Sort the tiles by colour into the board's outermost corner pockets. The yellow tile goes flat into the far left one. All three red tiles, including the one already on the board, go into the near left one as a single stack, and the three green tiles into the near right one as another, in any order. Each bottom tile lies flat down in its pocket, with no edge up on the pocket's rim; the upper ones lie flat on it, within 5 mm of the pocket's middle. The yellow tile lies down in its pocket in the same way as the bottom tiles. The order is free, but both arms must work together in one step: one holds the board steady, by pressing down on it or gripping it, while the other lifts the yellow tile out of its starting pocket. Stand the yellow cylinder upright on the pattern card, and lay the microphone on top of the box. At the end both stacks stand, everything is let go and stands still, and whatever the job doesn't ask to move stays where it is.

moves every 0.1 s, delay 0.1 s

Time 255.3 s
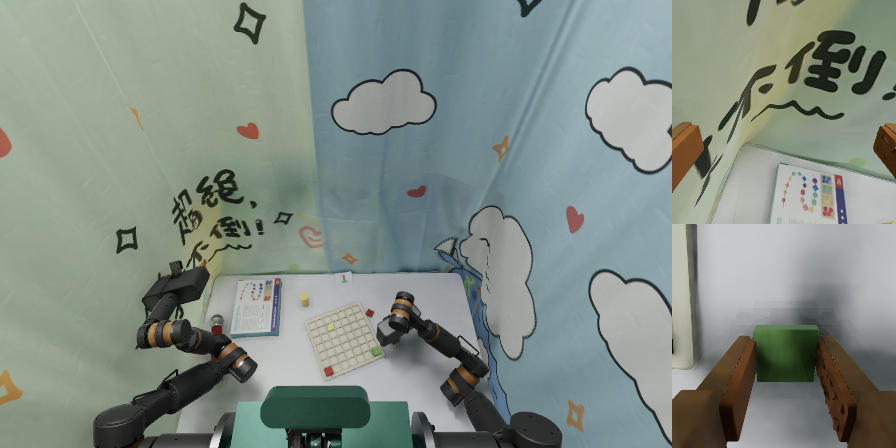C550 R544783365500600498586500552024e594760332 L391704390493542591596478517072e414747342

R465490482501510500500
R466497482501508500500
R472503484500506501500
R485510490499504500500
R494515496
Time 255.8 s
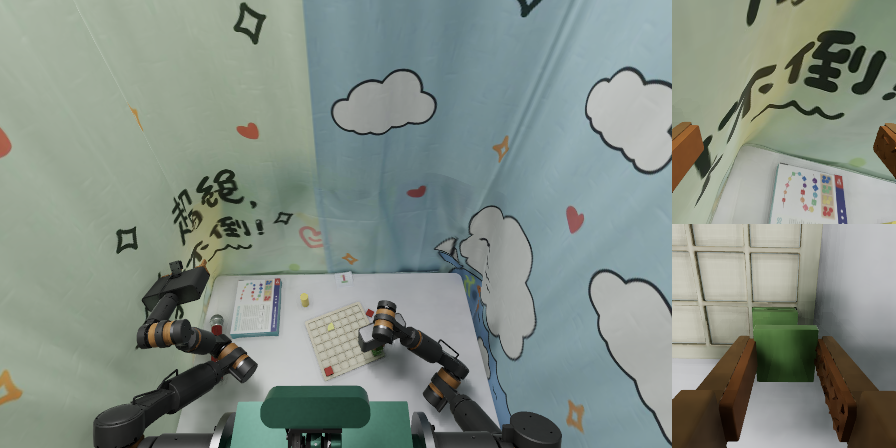C550 R529780357499600499592501538024e581760330 L391704390493542591596478517072e414747342

R499510499
R500503500
hold
hold
R501502500501499501500
R502504500
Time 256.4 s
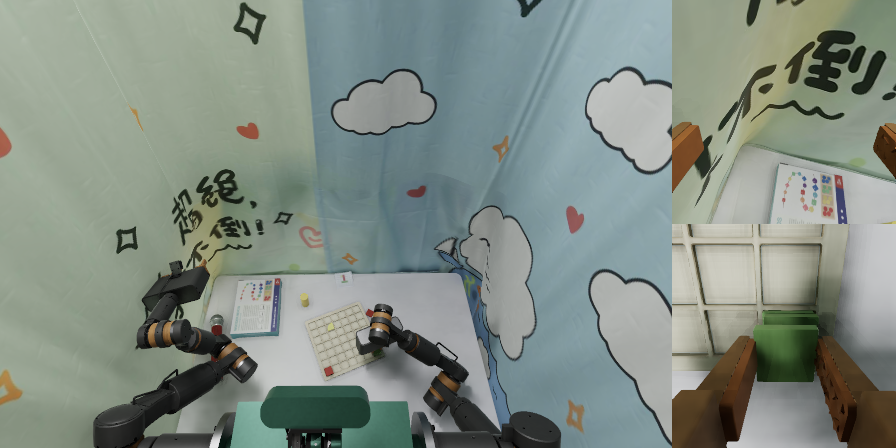C550 R528784356500600499593501537024e581762328 L391704390493542591596478517072e414747342

R501504500
R500503500
R500502500500499500517
R500501500500499500517
R500500500500500500510
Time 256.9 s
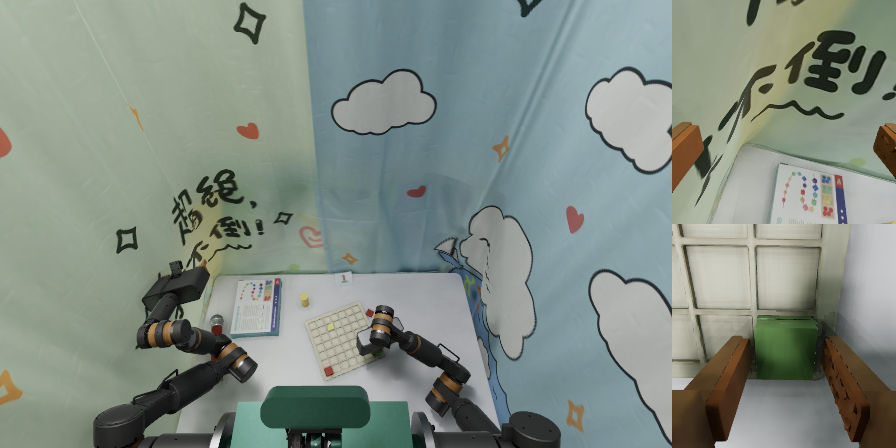C550 R529785357499600500592501539035e582762328 L391704390493542591596478517072e414747342

hold
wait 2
R500497500
R500493500
R500489500
R500486500
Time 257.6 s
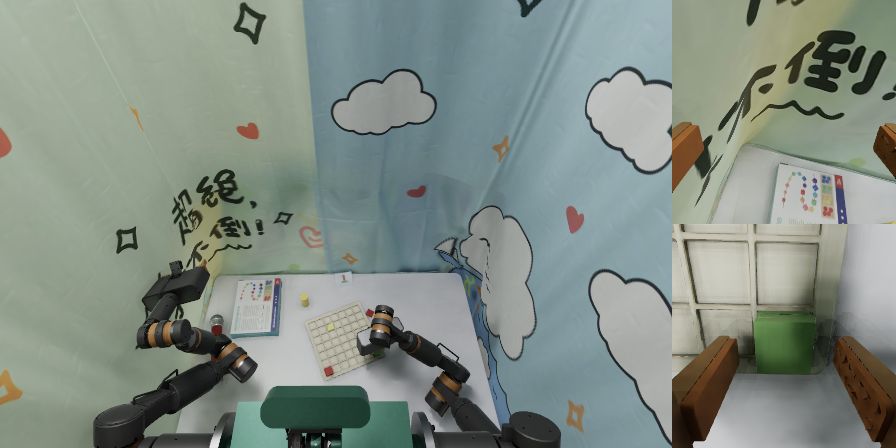C550 R529784356500600499592501539040e582762328 L391704390493542591596478517072e414747342

R499491501
R499497501
hold
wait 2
R500495507500506500500
R499490514500512500500
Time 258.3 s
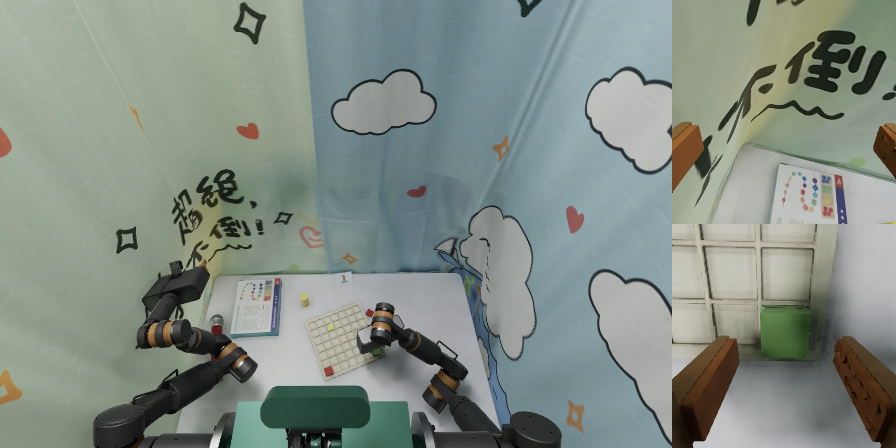C550 R529780357499600499593501538040e580760330 L391704390493542591596478517072e414747342

R499491527500519500500
R499494537500525500500
R498497544500529500500
R498499548500531500500
R499500548500530500500
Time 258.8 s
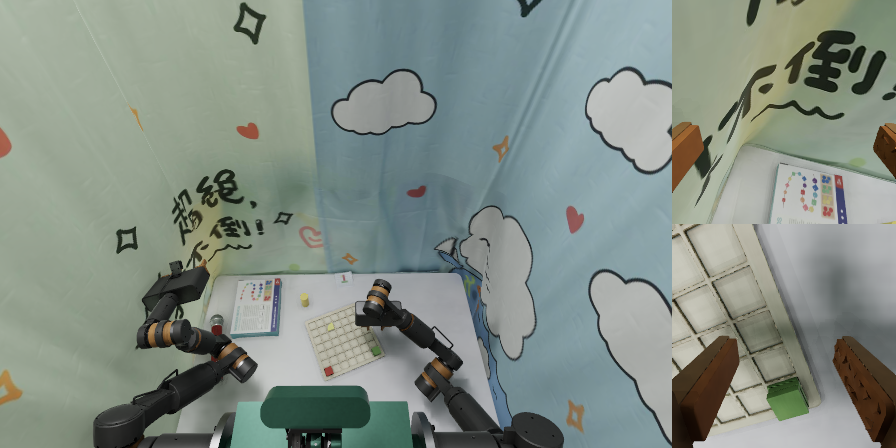C550 R528778375499600500600501495040e575754336 L391704390493542591596478517072e414747342

R499501546499530500500
R499506535499525500495
R499511525500519499495
R499515514500510499500
R500516506
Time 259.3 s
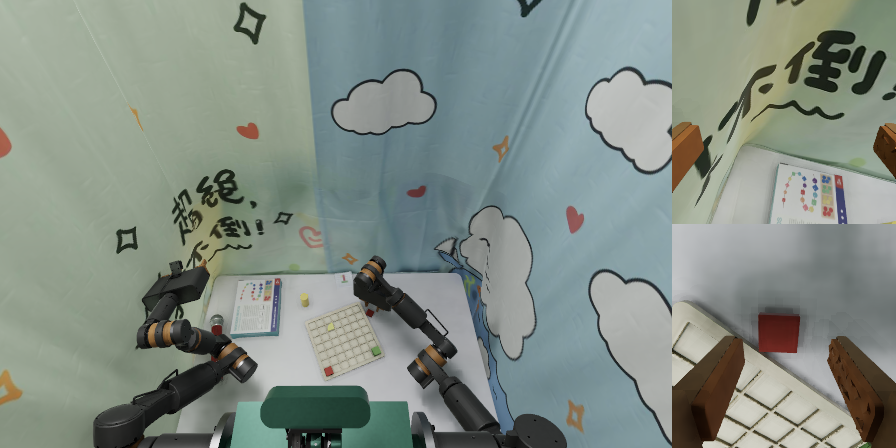C550 R527781394500600499587500451035e571746341 L391704390493542591596478517072e414747342

R501509502
R500503500
hold
hold
R501506500500501501500
R501512500
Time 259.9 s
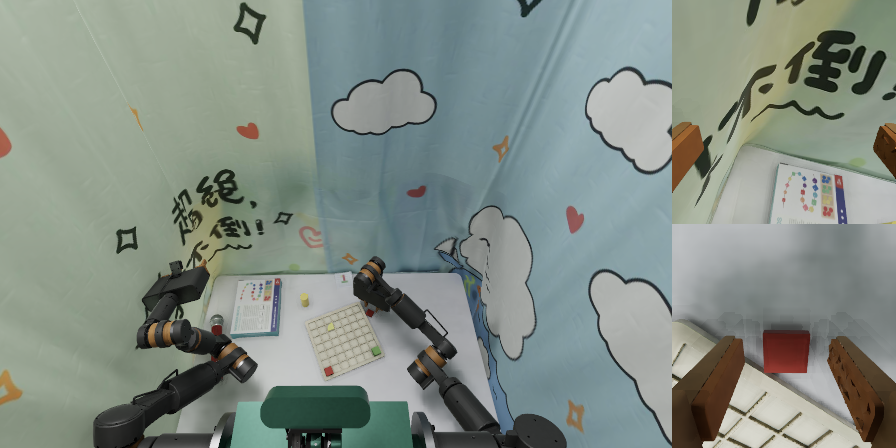C550 R527784395499600499587501450035e571747341 L391704390493542591596478517072e414747342

R501512500
R501509500
R501506500
R500504500
R500502500500501500483
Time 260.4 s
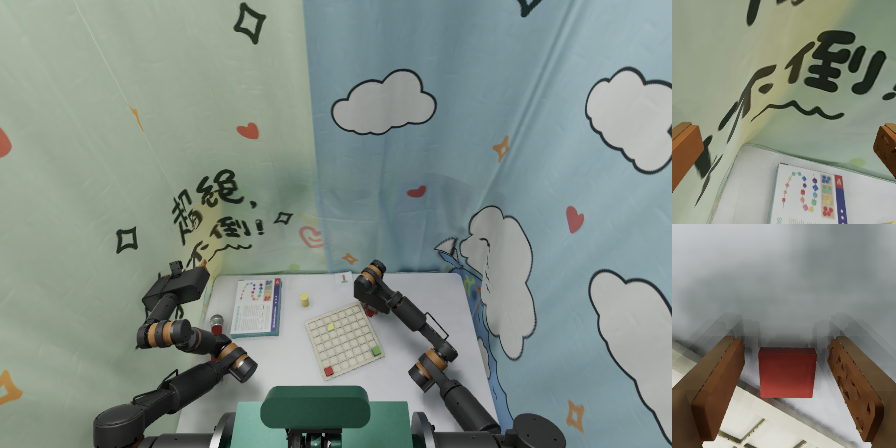C550 R527789395498600499586501449035e572749340 L391704390493542591596478517072e414747342

R500501500500501500483
R500500500500500500492
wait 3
R500497500500500500506
R500494500
R500489500
